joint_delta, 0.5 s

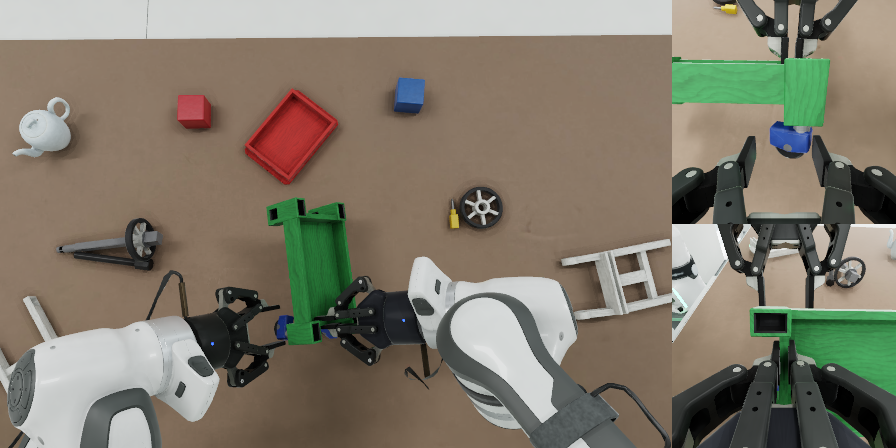R joints 20 -3 11 -138 88 128 -129, 385 22 150, -9 88 -47, 100 10 0, 9. L joints -43 -22 7 -151 -51 146 90, 380 100 145, 8 -61 -79, -99 -15 1, 53. Camera 454 0 873, 12 0 -99, -1 -100 0

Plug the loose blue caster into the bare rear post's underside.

R499496504501489505513491 L715308446396688368156490
